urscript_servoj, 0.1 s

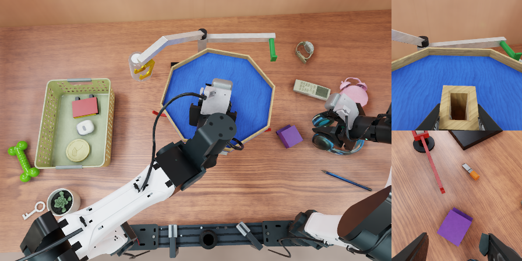R joints -34 88 70 -73 -45 -92, 279 -299 191, 39 59 -71, 84 -55 0, 48. L joints -54 80 59 -1 -37 -15, 329 -22 285, 93 -23 -30, -24 -97 1, 26. Camera 33 31 895, 32 0 -95, -2 -100 -1
servoj([-0.5902, 1.5357, 1.2175, -1.2796, -0.7875, -1.6018]) # right
rq_move(124) # right
servoj([-0.9416, 1.3891, 1.0272, -0.0223, -0.6530, -0.2578]) # left
rq_move(184) # left

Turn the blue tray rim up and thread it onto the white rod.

servoj([-0.5902, 1.5357, 1.2175, -1.2796, -0.7875, -1.6006]) # right
rq_move(123) # right
servoj([-0.9257, 1.4100, 1.0296, -0.0190, -0.6828, -0.2574]) # left
rq_move(255) # left
